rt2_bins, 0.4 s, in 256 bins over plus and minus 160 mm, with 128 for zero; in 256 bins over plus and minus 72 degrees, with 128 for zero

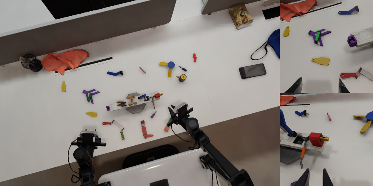R 344 -171 138, 82 36 -45, 29 -93 -22, 19. L 329 281 175, 79 -17 -58, -29 -95 -12, 46. Camera 277 27 1353, 16 -4 -99, -26 -97 0

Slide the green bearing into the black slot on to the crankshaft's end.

0 95 104 165 127 95 157 198 205 127 101 130 145 118 174
